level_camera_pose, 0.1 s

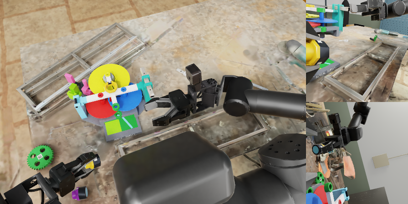R -6 622 330, -92 0 -38, -37 26 89, 61. L -196 708 207, 66 39 65, -17 91 -38, 40. Camera 877, 0 86 52, 100 0 0
R499655333408500462463526589061 L451677302566539565483591462040

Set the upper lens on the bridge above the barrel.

R499655333408500462463526589060 L457673306570525567496595468000
